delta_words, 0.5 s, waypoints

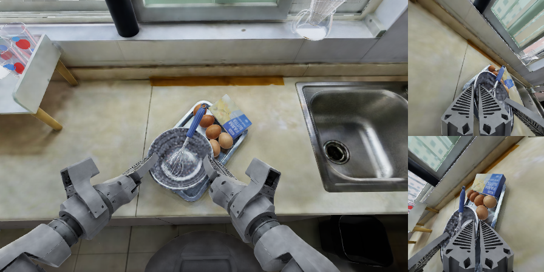R 17 516 187, -36 58 73, 77 62 -11, 11. L -148 517 194, 40 54 75, 79 -62 2, 12. Base. Camera 560, 0 89 46, 100 0 0

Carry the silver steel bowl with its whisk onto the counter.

R right 0 tipaway 0 close 11 L right 1 tipaway 0 close 11
